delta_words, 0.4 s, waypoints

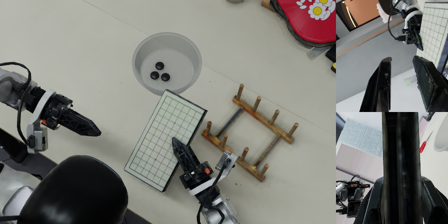R 20 934 328, -49 -19 85, 23 92 33, 32. L -139 849 318, 87 23 -44, -1 89 45, 25. Camera 1076, 0 92 39, 100 0 0

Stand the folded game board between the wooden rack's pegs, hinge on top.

R right 35 up 14 away 51 tipnear 5 cw 5 tipright 13 close 32 L left 5 down 7 away 4 ccw 1 tipleft 2 close 1
